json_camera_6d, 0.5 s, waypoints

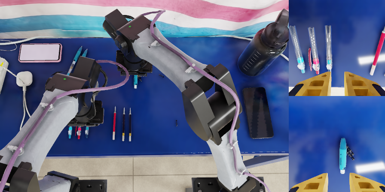R -33 -74 860, -5 28 96, 100 3 5, 21. L -160 69 805, -2 34 94, 100 0 2, 11. Camera 847, 1 -33 -94
{"right": {"position": [-0.033, -0.074, 0.860], "rotation": [0.016, -0.958, 0.285, 0.999, 0.030, 0.045], "gripper": 0.021}, "left": {"position": [-0.160, 0.069, 0.805], "rotation": [-0.004, -0.942, 0.337, 1.000, 0.002, 0.017], "gripper": 0.011}}

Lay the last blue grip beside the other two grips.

{"right": {"position": [-0.031, -0.053, 0.881], "rotation": [0.019, -0.937, 0.348, 1.000, 0.022, 0.005], "gripper": 0.022}, "left": {"position": [-0.160, 0.069, 0.805], "rotation": [-0.004, -0.942, 0.337, 1.000, 0.002, 0.017], "gripper": 0.010}}
